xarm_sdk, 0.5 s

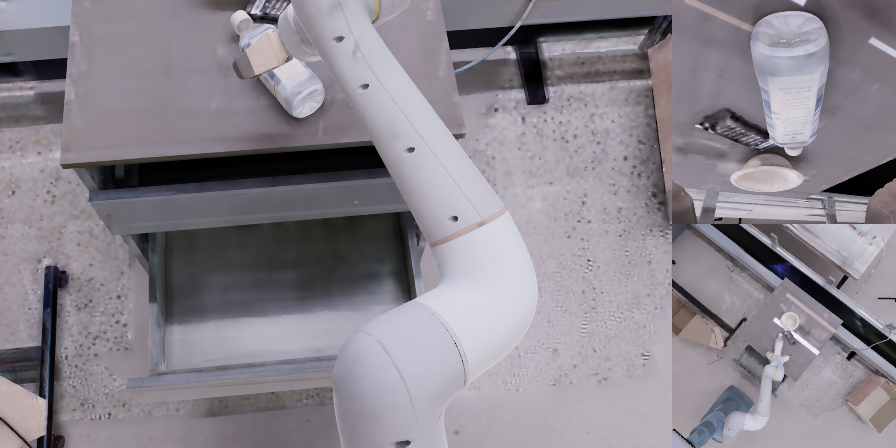R 783 -67 895, 43 24 -87, -44 90 3, 169. Camera 137 -60 1708, 41 -4 -91, -11 -99 0
arm.set_servo_cartesian([782.9, -67.4, 894.9, 177.8, 29.5, -155.1])
arm.set_gripper_position(850)

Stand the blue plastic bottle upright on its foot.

arm.set_servo_cartesian([792.5, -58.4, 888.6, 180.1, 29.9, -150.7])
